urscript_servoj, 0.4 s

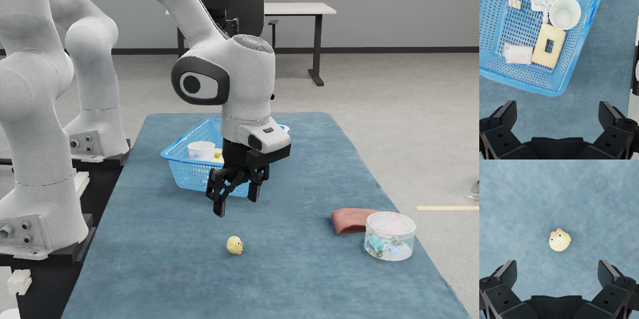R joints -3 -2 -5 -154 8 146 -14, 384 -295 109, -9 10 -99, -73 -68 -1, 85. L joints 0 -40 0 -154 -1 112 45, 322 246 303, -5 -1 -100, -100 1 5, 85. Camera 373 -1246 589, 2 93 -37, 100 -2 0
servoj([-0.0591, -0.0378, -0.0871, -2.6841, 0.1453, 2.5417, -0.2389]) # right
rq_move(0) # right
servoj([-0.0016, -0.6902, -0.0055, -2.6949, -0.0123, 1.9590, 0.7940]) # left
rq_move(0) # left

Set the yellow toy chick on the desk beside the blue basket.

servoj([-0.0603, -0.0879, -0.0900, -2.6819, 0.1193, 2.4842, -0.2160]) # right
